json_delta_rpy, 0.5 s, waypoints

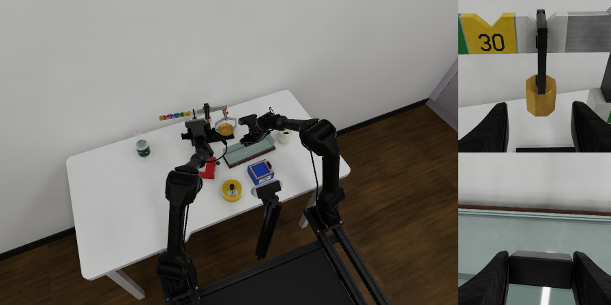R 411 -176 84, 29 13 -95, 9 -99 -11, 38. L 553 26 157, 95 -16 -26, -17 -99 0, 39. Camera -316 243 1181, 53 -23 -81, -40 -92 0

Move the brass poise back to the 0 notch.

{"right": {"position": {"x": -0.2, "y": -2.6, "z": -2.1}, "rotation": {"roll": -0.2, "pitch": 0.3, "yaw": -0.5}, "grip": 0.26}, "left": {"position": {"x": 0.0, "y": 0.0, "z": -0.1}, "rotation": {"roll": -0.1, "pitch": 0.1, "yaw": 0.0}, "grip": 0.42}}
